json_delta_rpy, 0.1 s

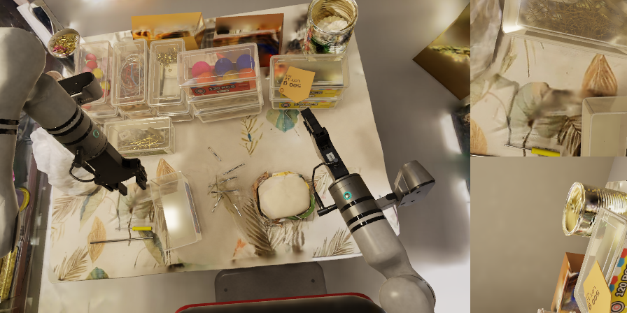R 372 -120 160, 94 24 -23, -18 -21 -96, 32. L 295 240 135, -32 -8 -95, 17 -99 3, 36. Camera 156 -19 715, 28 8 -96, -9 -99 -11

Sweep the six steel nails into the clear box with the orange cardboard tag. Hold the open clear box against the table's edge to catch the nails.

{"right": {"position": {"x": -1.0, "y": 2.1, "z": -0.7}, "rotation": {"roll": 0.6, "pitch": 0.0, "yaw": -0.2}, "grip": 0.49}, "left": {"position": {"x": -1.0, "y": -1.2, "z": -0.8}, "rotation": {"roll": 0.0, "pitch": 0.7, "yaw": 0.4}, "grip": 0.55}}
